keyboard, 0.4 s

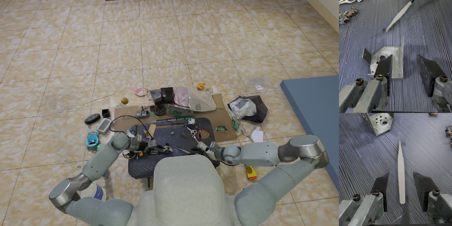R 107 1182 508, -67 66 34, 46 0 89, 31. L -65 1159 506, 78 62 7, 8 2 -100, 32. Camera 1217, -2 83 56, 100 3 0

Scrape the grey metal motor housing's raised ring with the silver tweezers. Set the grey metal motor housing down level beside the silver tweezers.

R> d14 r27 s8 L> a29 r28 s3
